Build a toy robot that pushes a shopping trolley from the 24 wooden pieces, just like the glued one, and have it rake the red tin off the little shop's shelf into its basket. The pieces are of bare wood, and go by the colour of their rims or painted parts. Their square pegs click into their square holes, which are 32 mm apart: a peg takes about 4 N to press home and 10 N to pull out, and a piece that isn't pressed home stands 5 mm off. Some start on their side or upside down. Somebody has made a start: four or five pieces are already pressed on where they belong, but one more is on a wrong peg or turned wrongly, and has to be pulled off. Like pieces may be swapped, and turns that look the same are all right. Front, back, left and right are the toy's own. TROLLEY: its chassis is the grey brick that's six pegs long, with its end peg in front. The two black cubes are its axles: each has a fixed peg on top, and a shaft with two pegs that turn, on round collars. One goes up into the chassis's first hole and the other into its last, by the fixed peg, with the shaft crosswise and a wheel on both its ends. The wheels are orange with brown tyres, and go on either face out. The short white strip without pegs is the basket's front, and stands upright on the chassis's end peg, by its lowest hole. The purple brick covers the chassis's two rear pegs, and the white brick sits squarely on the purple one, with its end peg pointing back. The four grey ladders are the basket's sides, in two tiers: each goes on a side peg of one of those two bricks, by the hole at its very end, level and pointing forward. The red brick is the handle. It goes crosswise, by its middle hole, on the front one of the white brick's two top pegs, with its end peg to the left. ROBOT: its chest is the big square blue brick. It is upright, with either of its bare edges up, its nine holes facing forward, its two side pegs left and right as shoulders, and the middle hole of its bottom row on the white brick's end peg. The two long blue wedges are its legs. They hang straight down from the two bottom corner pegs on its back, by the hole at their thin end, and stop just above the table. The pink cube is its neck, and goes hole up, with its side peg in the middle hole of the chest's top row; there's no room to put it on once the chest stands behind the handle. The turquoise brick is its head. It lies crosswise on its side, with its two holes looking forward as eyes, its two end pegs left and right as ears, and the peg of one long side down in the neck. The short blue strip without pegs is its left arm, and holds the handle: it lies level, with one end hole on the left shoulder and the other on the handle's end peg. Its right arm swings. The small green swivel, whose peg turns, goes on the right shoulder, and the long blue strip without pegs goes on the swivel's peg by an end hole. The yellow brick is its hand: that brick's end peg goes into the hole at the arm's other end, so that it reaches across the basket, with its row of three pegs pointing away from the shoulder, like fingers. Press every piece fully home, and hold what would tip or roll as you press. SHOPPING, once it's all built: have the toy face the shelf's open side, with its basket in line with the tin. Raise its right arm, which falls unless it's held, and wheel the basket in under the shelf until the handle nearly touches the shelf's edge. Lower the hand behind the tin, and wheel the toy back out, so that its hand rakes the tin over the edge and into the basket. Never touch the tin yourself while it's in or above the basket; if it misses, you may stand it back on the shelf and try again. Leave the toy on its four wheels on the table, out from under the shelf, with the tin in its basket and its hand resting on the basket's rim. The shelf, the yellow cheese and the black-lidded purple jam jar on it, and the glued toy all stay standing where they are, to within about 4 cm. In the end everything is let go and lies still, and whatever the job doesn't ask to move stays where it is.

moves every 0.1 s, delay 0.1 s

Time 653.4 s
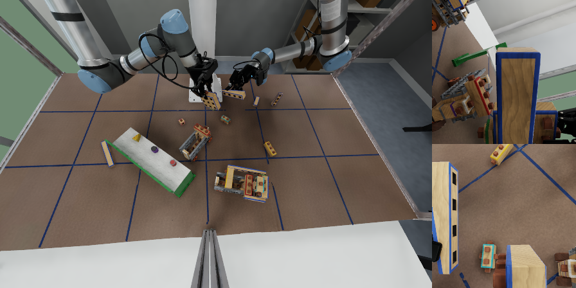C565 R498629379536593495448516416044 L522632388429524433464407505031

L496498500
L496499500
L497499500
L498500500
hold
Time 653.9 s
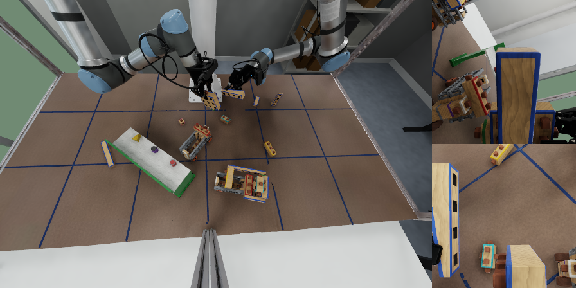C565 R498629379536593495448516416044 L521632388429523433465407506031

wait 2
L491489497
L483477494
L476470489
L472466485
L477473486
L482481488
